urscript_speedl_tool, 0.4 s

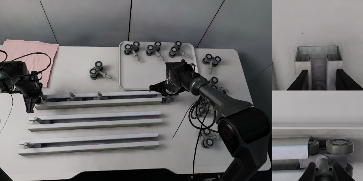R 195 774 355, 1 99 15, 100 -2 6, 18. L -325 789 315, 0 100 0, -9 0 100, 30. Camera 843, 8 90 42, 100 -9 0

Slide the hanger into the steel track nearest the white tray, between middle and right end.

speedl(in_tool([0.001, -0.026, 0.000, 0.00, -0.01, 0.00]), a=5) # right
rq_move(218) # right
speedl(in_tool([-0.001, 0.000, 0.000, 0.00, -0.02, 0.00]), a=5) # left
rq_move(178) # left
